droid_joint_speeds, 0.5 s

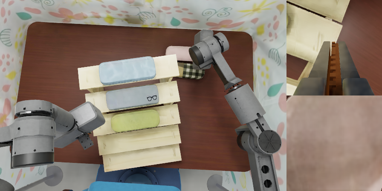R joints -158 -99 23 85 -76 -59, 585 -206 33, 24 5 -97, -97 -1 -24, 60. L joints -71 73 -89 -143 100 67, 234 153 274, -11 -8 -99, -56 83 -1, 0. Camera 234 -10 940, 17 1 -98, 6 -100 0

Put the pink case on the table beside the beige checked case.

[-0.02, 0.03, 0.03, -0.01, 0.02, 0.00, 0.21, 0.00, 0.00, 0.00, 0.00, 0.00, 0.00, 1.00]
